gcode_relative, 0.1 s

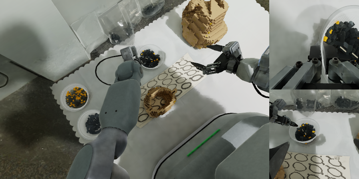R 309 -208 248, 81 12 -57, 14 -99 0, 101. L 514 -65 38, 38 -46 -80, -40 -86 31, 4. Camera 244 164 790, 18 -13 -97, -60 -80 0

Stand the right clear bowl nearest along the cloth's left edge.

T2 G91 G1 X0.4 Y1.1 Z6.8 A0.1 B0.0 C0.0 S0.0
